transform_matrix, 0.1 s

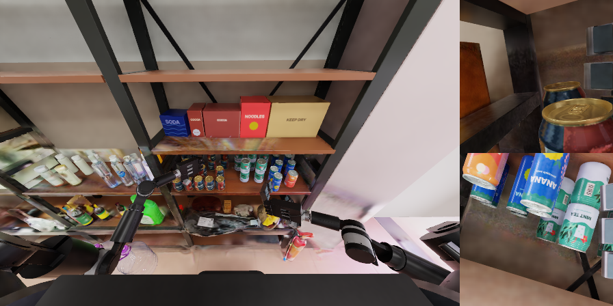R 478 -276 121, 89 -46 -1, -43 -83 -37, 73, tips -111 -56 137, -129 -137 140, -105 -157 138, -80 -175 130. L 691 307 159, 64 75 -13, 71 -53 47, 57, tips -109 58 137, -127 135 134, -93 143 136, -68 160 127. Base. Camera 37 1 720, 81 0 -58, 0 -100 -1
right matrix: -0.160 -0.428 0.890 0.478 -0.331 -0.826 -0.456 -0.276 0.930 -0.368 -0.009 0.121; gripper: 0.073; thumb: -0.111 -0.056 0.137; index: -0.129 -0.137 0.140; middle: -0.105 -0.157 0.138; ring: -0.080 -0.175 0.130
left matrix: -0.283 0.711 0.644 0.691 0.392 -0.527 0.754 0.307 0.875 0.466 -0.130 0.159; gripper: 0.057; thumb: -0.109 0.058 0.137; index: -0.127 0.135 0.134; middle: -0.093 0.143 0.136; ring: -0.068 0.160 0.127
base: 0.000 0.000 0.000

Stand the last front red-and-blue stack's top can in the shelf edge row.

right matrix: -0.160 -0.427 0.890 0.478 -0.331 -0.826 -0.456 -0.276 0.930 -0.368 -0.010 0.121; gripper: 0.072; middle: -0.104 -0.157 0.138
left matrix: -0.277 0.710 0.647 0.690 0.395 -0.529 0.751 0.305 0.876 0.464 -0.134 0.168; gripper: 0.056; index: -0.127 0.135 0.133
base: 0.000 0.000 -0.001
